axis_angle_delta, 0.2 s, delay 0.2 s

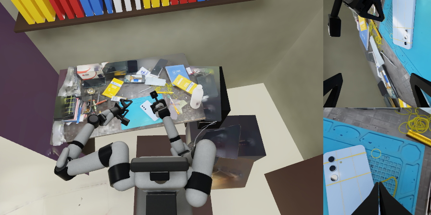R 519 43 51, 59 31 -74, 47 -88 1, 1. L 454 206 153, 59 -67 -45, -23 39 -89, 88. Camera -117 -20 1213, 47 2 -88, -1 -100 -2

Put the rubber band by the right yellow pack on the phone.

right position: -2.9 3.5 -1.5; rotation: 0.02 0.07 1.00 11.4; gripper: 0.0
left position: 0.0 0.0 0.0; rotation: -0.64 -0.43 -0.63 0.1; gripper: 9.0
